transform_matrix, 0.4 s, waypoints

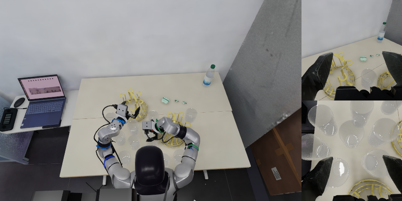R 268 19 172, 0 61 -79, 100 0 0, 82. L 375 90 328, 86 -49 -14, -49 -87 -1, 81. Camera -129 -6 1128, 55 -1 -83, -6 -100 -3
right matrix: -0.001 1.000 0.000 0.268 0.791 0.001 0.611 0.019 0.611 0.001 -0.791 0.172; gripper: 0.082
left matrix: 0.112 -0.494 0.862 0.375 -0.080 -0.869 -0.488 0.090 0.990 -0.014 -0.137 0.328; gripper: 0.081

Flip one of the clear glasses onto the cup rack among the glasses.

right matrix: -0.049 0.998 -0.050 0.264 0.832 0.069 0.551 0.064 0.553 -0.014 -0.833 0.118
left matrix: 0.180 -0.473 0.862 0.367 -0.080 -0.881 -0.467 0.106 0.980 0.015 -0.196 0.340
